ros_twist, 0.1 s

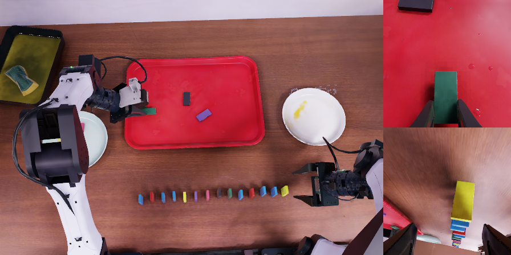R 184 -252 69, 15 59 -79, -98 1 -18, 53. L 427 159 29, 3 -69 -72, -100 -5 0, 19. Camera 27 28 902, 36 -1 -93, -4 -100 0

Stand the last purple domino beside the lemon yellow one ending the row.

right_twist: {linear: {x: 0.074, y: 0.035, z: 0.079}, angular: {x: -0.37, y: -0.11, z: 0.11}}
right_gripper: {position: 0.054}
left_twist: {linear: {x: -0.123, y: 0.021, z: 0.047}, angular: {x: -0.02, y: 0.49, z: 0.49}}
left_gripper: {position: 0.013}
